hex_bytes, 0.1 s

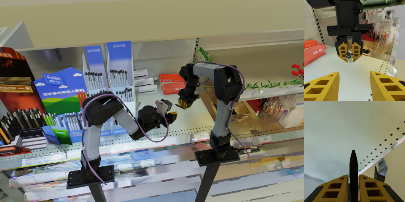R 181 759 826, -20 97 -16, 69 2 -73, 10. L 106 713 744, 76 6 65, 65 2 -76, 36. Camera 1004, 0 66 76, 100 0 0

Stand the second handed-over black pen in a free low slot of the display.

7F080C7F97FD7EB805F347F68077FF8008008009C3
